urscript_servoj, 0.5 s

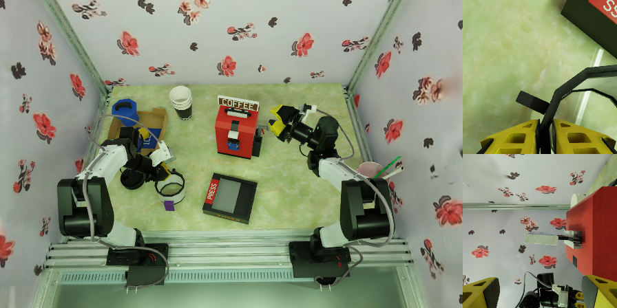R joints 3 84 40 45 -49 89, 387 -152 265, 61 80 1, 2 0 -100, 60. L joints 2 88 54 -51 35 64, 266 217 94, 8 -57 -82, -90 -39 18, 10. Camera -158 -15 985, 49 0 -87, -1 -100 -1
servoj([0.0531, 1.4721, 0.6927, 0.7916, -0.8569, 1.5575]) # right
rq_move(91) # right
servoj([0.0391, 1.5273, 0.9379, -0.8969, 0.6122, 1.1190]) # left
rq_move(227) # left

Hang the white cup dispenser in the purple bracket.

rq_move(90) # right
servoj([0.0383, 1.4886, 0.9687, -0.9499, 0.6258, 1.1118]) # left
rq_move(250) # left
